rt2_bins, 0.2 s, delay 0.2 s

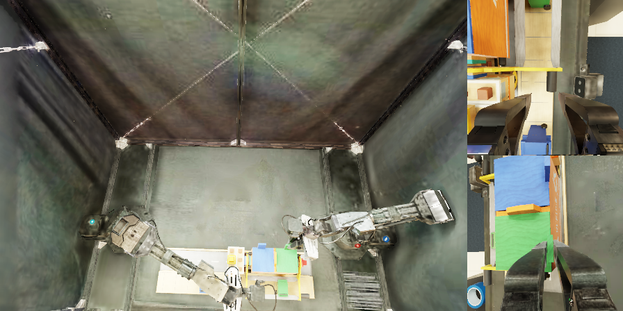R -76 -194 187, -22 57 -79, 96 0 -27, 6. L -230 -5 122, 1 -24 -97, -100 -1 -1, 36. Camera -224 7 1240, 44 1 -90, 3 -100 0

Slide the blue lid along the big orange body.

0 128 128 128 128 128 128 255 129 131 133 126 129 128 86
